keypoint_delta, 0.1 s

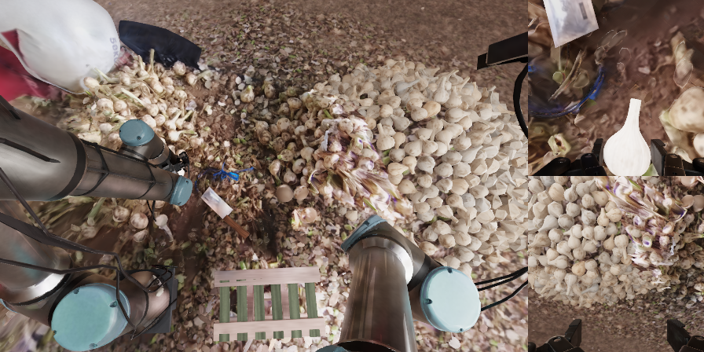R 393 328 312, -2 87 49, -100 0 -5, 88. L -344 864 320, 0 100 0, -85 0 -52, 54. Camera 893, -2 94 33, 100 2 0

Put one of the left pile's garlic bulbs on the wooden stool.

L499495501536500521465500478
